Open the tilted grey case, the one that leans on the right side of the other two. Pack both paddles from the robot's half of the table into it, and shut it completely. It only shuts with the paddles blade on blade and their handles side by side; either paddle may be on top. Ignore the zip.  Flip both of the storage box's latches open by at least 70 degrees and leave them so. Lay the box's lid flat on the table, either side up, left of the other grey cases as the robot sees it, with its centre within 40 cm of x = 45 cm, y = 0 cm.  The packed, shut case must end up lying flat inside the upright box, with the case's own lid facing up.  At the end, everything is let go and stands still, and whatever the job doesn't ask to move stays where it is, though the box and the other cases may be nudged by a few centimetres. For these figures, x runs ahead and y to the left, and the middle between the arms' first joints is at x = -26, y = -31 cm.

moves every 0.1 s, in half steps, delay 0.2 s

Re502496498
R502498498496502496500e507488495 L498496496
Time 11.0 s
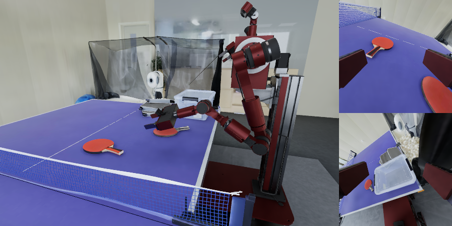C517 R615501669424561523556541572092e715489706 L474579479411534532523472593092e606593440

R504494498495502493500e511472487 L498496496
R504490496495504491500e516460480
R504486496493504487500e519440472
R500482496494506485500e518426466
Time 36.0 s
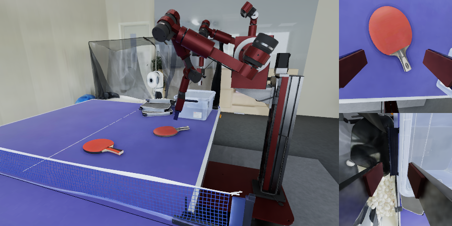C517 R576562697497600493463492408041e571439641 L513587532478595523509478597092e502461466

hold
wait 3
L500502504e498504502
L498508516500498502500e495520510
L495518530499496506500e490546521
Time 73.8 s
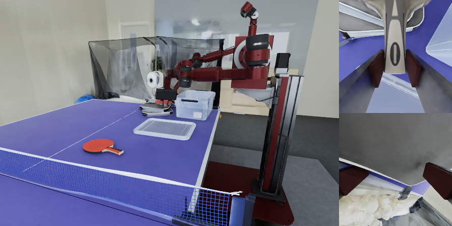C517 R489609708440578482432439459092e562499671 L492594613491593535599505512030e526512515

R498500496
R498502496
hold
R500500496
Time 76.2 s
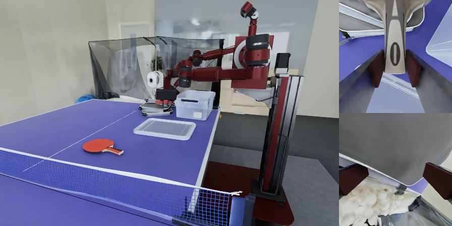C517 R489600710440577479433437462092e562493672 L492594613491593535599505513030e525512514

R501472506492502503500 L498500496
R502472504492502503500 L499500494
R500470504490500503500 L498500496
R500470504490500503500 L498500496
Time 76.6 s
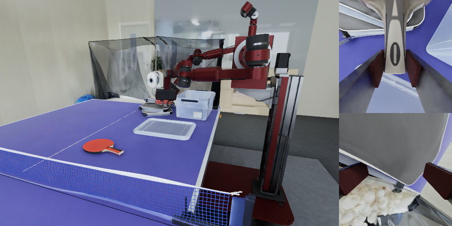C517 R489594710438575475434433466092e564491675 L492594612491593535599505512030e525512514

R500478504492500501500 L498500496
R500478502492500501500 L499498494
R500474500490500503500 L499498494
R498470500487500505500 L497500494
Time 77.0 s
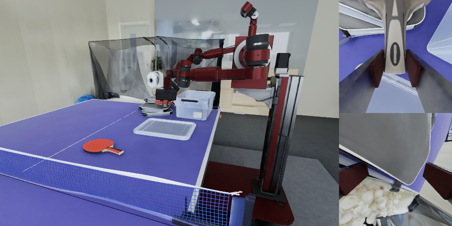C517 R489589711437571470435430471092e565489679 L492594611491593535599505512030e523511513

R498470500488500503500 L497500492
R498472500488500503500 L499500492
R498474498493496505500 L497498492
R501474494497494506500 L497498492
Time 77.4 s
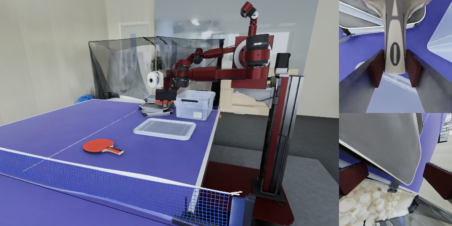C517 R488583710435567463436426477092e567488682 L492594610491593535599505512030e521511511

R501472492497494506500 L497498490
R498480496497496506500 L497498492
R499480494499494506489 L495496491
R501476488499492508489 L497496490
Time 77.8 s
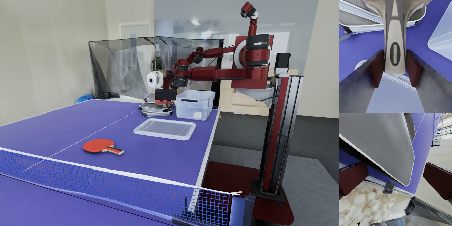C517 R488578709434563459440423477092e568487683 L491594608491593535599505512030e519510508

R501476488499492508500 L497496488
R499476488499492508487 L496494485
R500478484499490508487 L494490483
R500478484499492508495 L494490483
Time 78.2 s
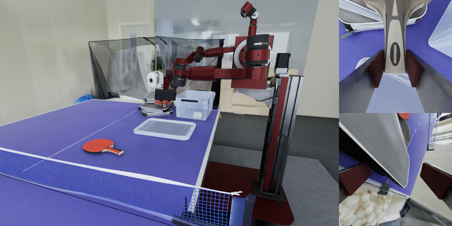C517 R488573707434560455446420474079e569485684 L491593606491593535599505512030e517509506

R498476480501490512487 L494486479
R497472474502488514487 L493480473
R495472471504488515484 L489476469
R493474469506486515487 L490472467
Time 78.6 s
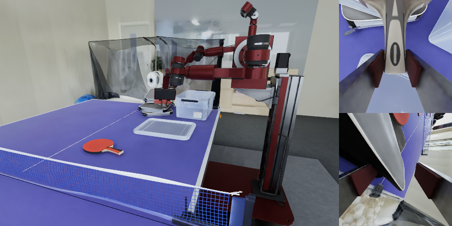C517 R488567702432554450456416469061e570483684 L489590601491593535599505512030e512506500

R495482473505490513483 L491474471
R496488481503494508486 L492478477
R496490483503494508495 L494480479
R496490481505492509500 L492480479
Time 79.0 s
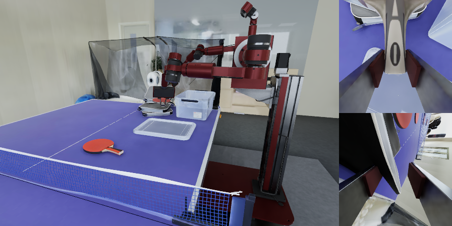C517 R487564697432550446466414463040e569480683 L488586596491593535599505512030e508502495

R496492483505492507487 L494480479
R494492483505494507487 L494480479
R494492483505494509495 L494478481
R494492481505494509500 L494478479
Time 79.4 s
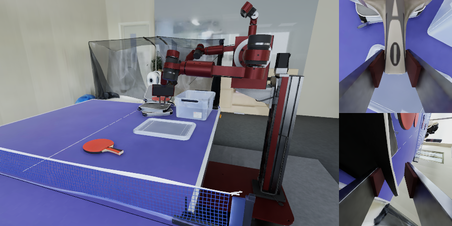C517 R486562694432548444473413458029e569479682 L487582592491593535599505512030e505499490

R497496488503496506500 L496484485
R495496487504496504493 L494484485
R494494485505494507493 L496480481
R494494483507494509500 L496478481
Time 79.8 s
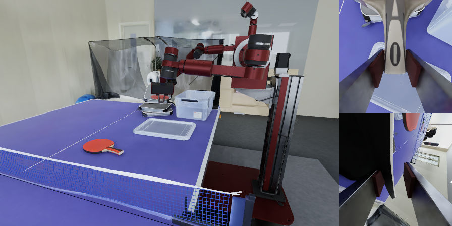C517 R485561690432546443479413455024e568478680 L486578588491593535599505512030e503496486

R494496481507494507500 L494478481
R494496485506496505500 L496482483
R497498494502498502480 L499492492
R500500498500500500480
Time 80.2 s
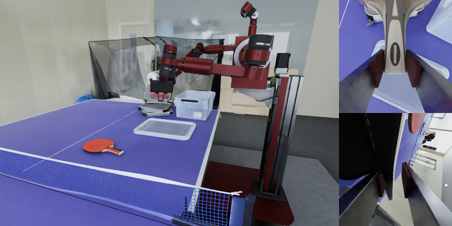C517 R484559687432545442486415450021e567477679 L485574585491593535599506512030e502494482

R500500500500500500484
R500500500500500500485
R500500500500500500486
hold
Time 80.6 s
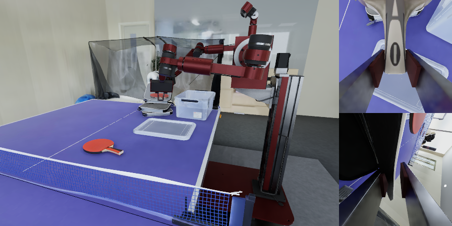C517 R484559686432545442487415449015e567475676 L485573584491593535599506512030e501492480

R499484490510500499490 L496484483
R496468481521500496490 L492470467
R491452473527498493490 L488464466
R491446469533498492490 L489464471
R493444473535500494490 L493466473
R492442477535500494490 L493466475
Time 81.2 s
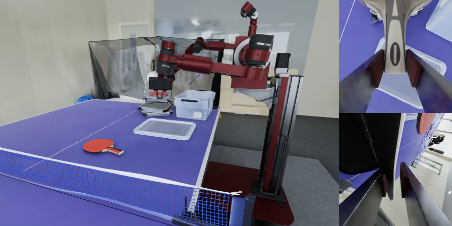C517 R483552682434556450484424437015e565465666 L483568578490593535599506512030e499490476

R496442485533500492490 L494466481
R497440490533500492490 L496464483
R497452494525498495490 L497474490
R497466494517498496490 L496482496
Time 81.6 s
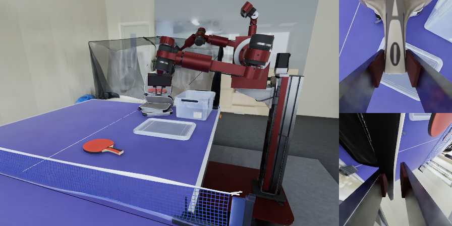C517 R482541678438570466480444420015e565451647 L482560574490593535599506513030e498486471

R500472498514500498490 L498488496
R500472496512500497490 L500488496
R498470498512500497490 L498486496
R498478498510500497490 L500490498
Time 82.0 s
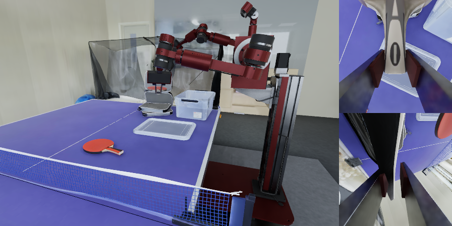C517 R482533678440576475479455413015e566446637 L481557572490593535599506512030e498483469

R498478496508500499490 L500492498
R499476494508500499490 L498490498
R499472494508500497490 L498488498
R499472494508500497490 L500490498
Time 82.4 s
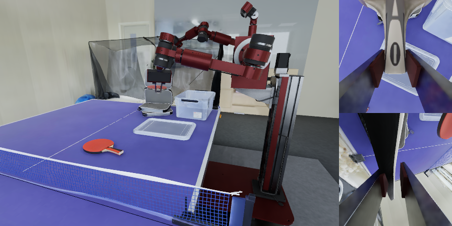C517 R481528677441579481479463410015e568444630 L481554572490593535599506512030e498482468

R499472494508500499490 L500490498
R499472494508500499490 L500490498
R498472496508500497490 L498490498
R498470498506500499490 L500490500
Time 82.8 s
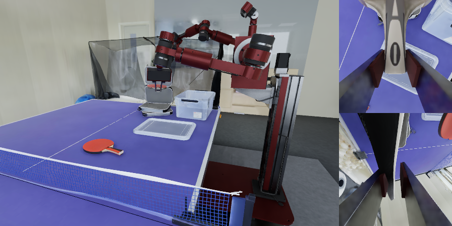C517 R481523676443581486478468408015e569442626 L481552571490593535599506512030e498481468

R498472498 L500492500
R500472500 L500492500
R500470500 L500492498
R500470500 L500490498
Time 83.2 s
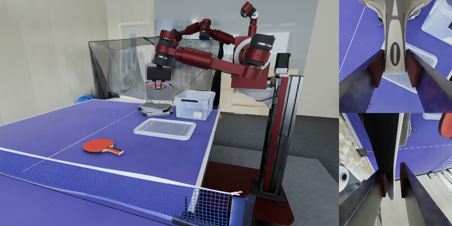C517 R481517676443582489477472407015e570441623 L481551571490593535599505512030e498480468

R500470502e513480509 L500490500
R500470502e513480509 L500492500
R498470500 L500492500
R500472500 L500492500
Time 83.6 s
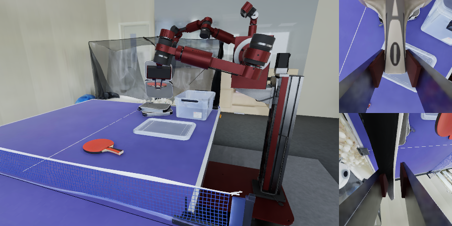C517 R481510676443582489477472407015e572438624 L481548571490593535599506512030e498479468

R500470500 L500490500
R500470502 L500490500
R500470502 L500492500
R500472500 L500492500
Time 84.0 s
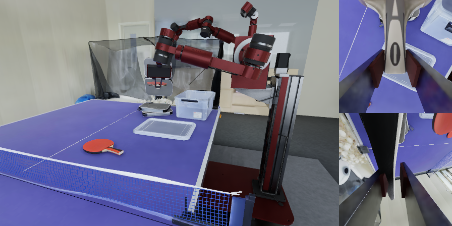C517 R481505675443582489477472407015e573436625 L481547571490593535599505512030e498478468

R500472500 L500492500
R500470500e513482511 L500490500
R500472502e515482512 L500490500
R500480502 L500494500
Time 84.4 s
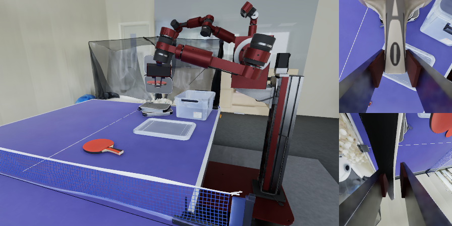C517 R481499675443582489477472407015e575434625 L481545571490593535599505512030e499477468

R500484500 L500496500
R500482500 L500496500
R500480500 L500494500
R500482500 L500494500
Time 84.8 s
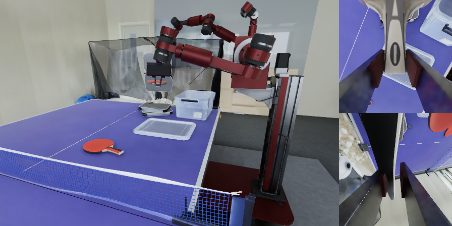C517 R481494675443582489478472407015e576432627 L481544571490593535599505512030e499476468

R500482500 L500494500
R500484502 L500496500
R500486500 L500496500
R500488500 L500496500
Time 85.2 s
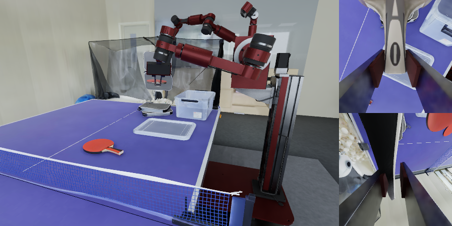C517 R480491675443582489477472407015e577431627 L481543571490593535599505512030e499476468

R500490500
R500490500 L502496500
R500490500e509490509
R500492502e509490509
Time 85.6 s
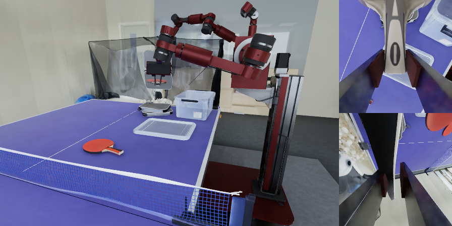C517 R480488675443582489478472407015e578430628 L481542571490593535599505512030e499475468

R500492502 L500498500
R500494500
R500494500 L500498500
R500494500
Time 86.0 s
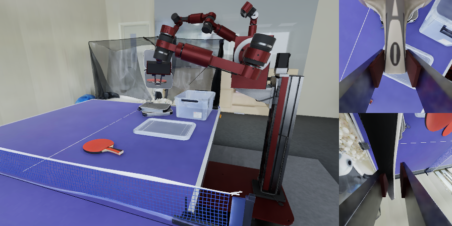C517 R481487675443582489478472407015e579429629 L481541571490593535599506512030e499475468

R500494500
R500494500 L498498500
R500494500
R500494500 L500498500
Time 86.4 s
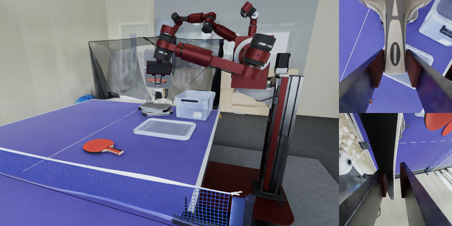C517 R480486675443582489478472407015e579429629 L481541571490593535599505512030e499475468

R500494502
R500496502 L500498500
R500496500
R500494500 L500496500
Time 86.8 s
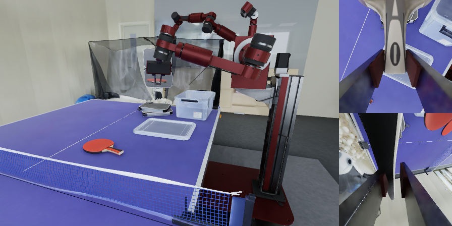C517 R480485675443581489478472407015e579429630 L481541571490593535599506512030e499475468

R500494500
hold
hold
hold
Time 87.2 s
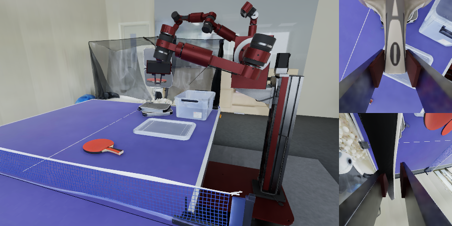C517 R480484675443581489478472407015e579428630 L481541571490593535599505512030e499475468

hold
Re500500500
R504502496498504498490e502498498
R509506493497506494490e502498496
R515510490495508491490e503498494
R520514486493512489490e505496490
R524514483491516487490e507494489
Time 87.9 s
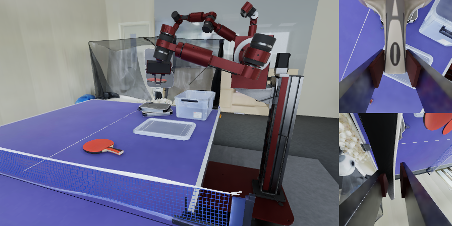C517 R482484675445583490473471408015e580428629 L481540571490593535599506512030e499475468

R526514481492518485490e507494487
R530516479492520483490e508494485
R535518478492524481490e508492483
R539518476492526479490e510492481
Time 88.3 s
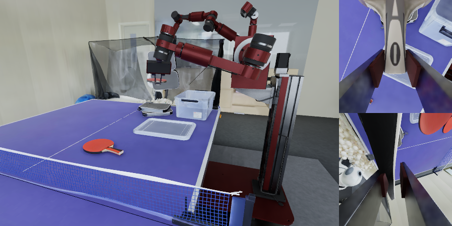C517 R487487672453588491458469415015e581427627 L481540571490593535599506512030e499475468

R541518476494528479490e510492479
R545518477496530479490e513492477
R547516477498532478490e513492477
R549514479500534478490e513494477
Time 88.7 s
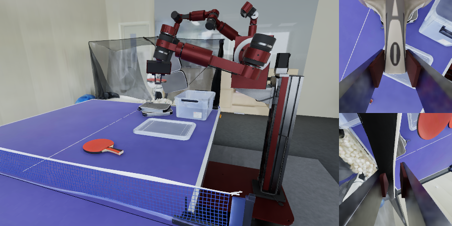C517 R496491667465594495437472428015e583425623 L481540571490593535599506512030e499475468

R548512481502534478490e513494477
R548510483504536478490e513494477
R550506483508538481490e515492473
R552506486510538483490e515494471
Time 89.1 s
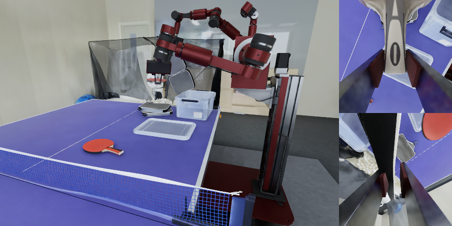C517 R506493663480598503416484447015e586423618 L481540571490593535599506512030e499475468

R550502487514538483490e515494473
R547498491516538486490e515496475
R543496491517536488490e515496473
R541492494521536490490e513498475
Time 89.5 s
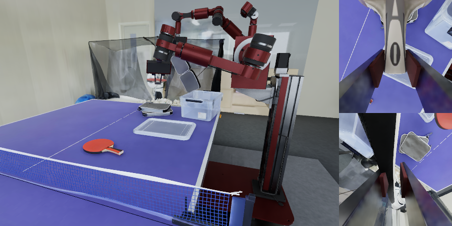C517 R516495661495599515403499474015e589422612 L481540571490593535599506512030e499475468

R537490494521534494490e515498473
R533486496523532496490e515498475
R530486497523530496490e513498477
R526484499522526498490e512498479
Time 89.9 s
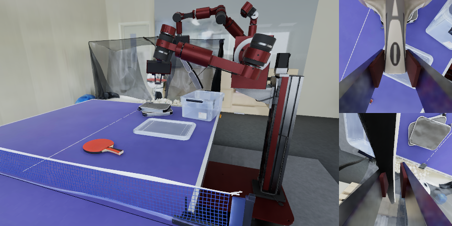C517 R525493659507595529400507502015e592422607 L481540571490593535599506512030e499475468

R522484498522524502490e512498479
R520484498522522502490e512498481
R518484498520520502490e510500483
R514484500518516504490e508500485
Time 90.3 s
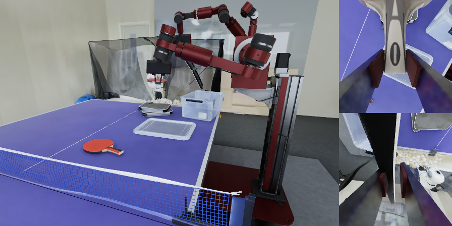C517 R531490659515589544403503526015e594421603 L481540571490593535599506512030e499475468

R510486499516512504490e507500487
R508488499512510503490e505500490
R504492498508508503490e503500494
R502496498506504501490e502500496
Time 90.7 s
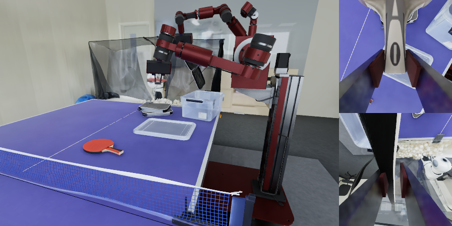C517 R533487659517584551406498535015e596421600 L481540571490593535599506512030e499475468

Re500500498
hold
hold
hold
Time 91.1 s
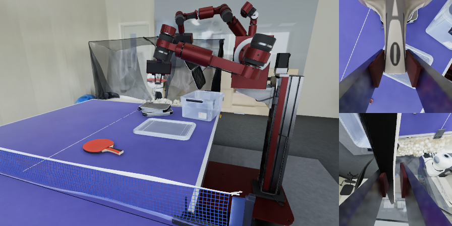C517 R533486658518583553408496538015e597421599 L481540571490593535599506512030e499475468

hold
R534500506500510500490e515490496
R595500512500530500490e542478484
R605498512500532500490e546476481
R554496506500516500490e525488489
R512500501
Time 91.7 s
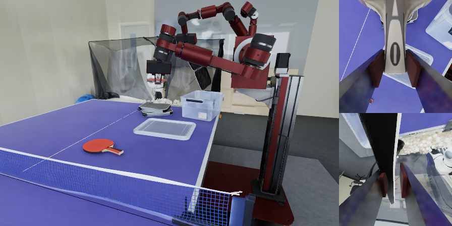C517 R546487660525582551413496549015e600419598 L481540571490593535599506512030e499475468

hold
hold
hold
hold
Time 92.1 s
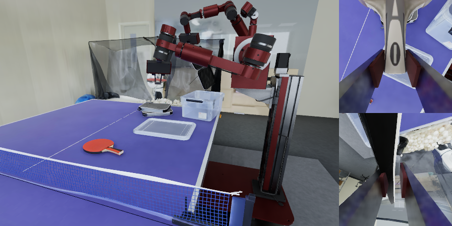C517 R550486660527582550415496553015e603418597 L481540571490593535599506512030e499475468

R495524506e493502507
R488586519498502498490e473508527
R485656525e448518549
R494702515494500495490e435528561
R509710493489498495490e433534565
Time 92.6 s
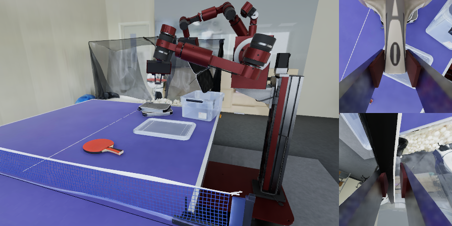C517 R548503664528582549416496554015e597420602 L481540571490593535599506512030e499475468

R519684474486498496490e444534556
R517616478490498497490e464524536
R509544489e484510514
R504508498
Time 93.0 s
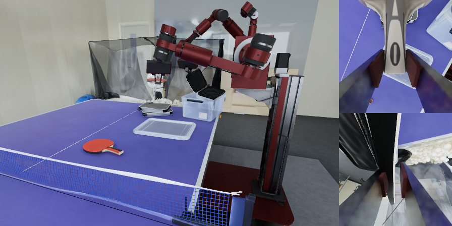C517 R550540661529585543415502553015e587425612 L481540571490593535599506512030e499475468

hold
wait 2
R498506500500498502490e500500498
R498522500499498508490e501502490
R498540502498498514490e500504482
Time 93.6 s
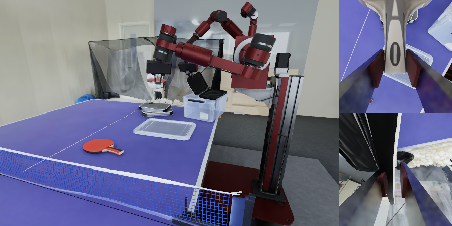C517 R550541660529585543415502553015e586427613 L481540571490593535599506512030e499475468

R495550506498498518490e499508474
R497556508498500522490e499510470
R497554508497500526490e499510468
R499544510499498524490e501510468
